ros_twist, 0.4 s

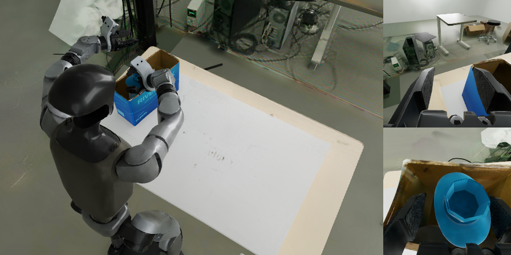R 333 150 152, 3 79 -61, 99 -8 -6, 71. L 468 249 225, 89 -41 -22, -42 -91 1, 51. Camera -276 -453 1083, 49 29 -82, 52 -85 0

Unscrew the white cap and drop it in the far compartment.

right_twist: {linear: {x: -0.001, y: -0.001, z: 0.000}, angular: {x: -0.01, y: -0.01, z: 0.00}}
right_gripper: {position: 0.074}
left_twist: {linear: {x: 0.000, y: 0.000, z: 0.000}, angular: {x: 0.00, y: 0.00, z: 0.00}}
left_gripper: {position: 0.051}
